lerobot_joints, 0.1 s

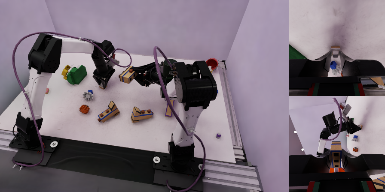R joints 16 93 33 54 -43 90, 330 -66 190, 52 85 -6, -10 -1 -100, 31. L joints -25 127 99 -50 0 0, 401 131 20, 19 -8 -98, -42 -91 -1, 31. Camera -346 -219 727, 70 11 -71, 15 -99 0
{"right_j1.pos": 16.2, "right_j2.pos": 92.5, "right_j3.pos": 33.3, "right_j4.pos": 54.0, "right_j5.pos": -43.2, "right_j6.pos": 90.4, "right_grip.pos": 33, "left_j1.pos": -24.9, "left_j2.pos": 127.3, "left_j3.pos": 99.2, "left_j4.pos": -50.3, "left_j5.pos": -0.3, "left_j6.pos": 0.5, "left_grip.pos": 33}

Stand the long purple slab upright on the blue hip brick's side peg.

{"right_j1.pos": 16.2, "right_j2.pos": 92.5, "right_j3.pos": 33.3, "right_j4.pos": 54.0, "right_j5.pos": -43.2, "right_j6.pos": 90.4, "right_grip.pos": 21, "left_j1.pos": -24.8, "left_j2.pos": 127.2, "left_j3.pos": 98.6, "left_j4.pos": -48.7, "left_j5.pos": -0.1, "left_j6.pos": 0.4, "left_grip.pos": 53}
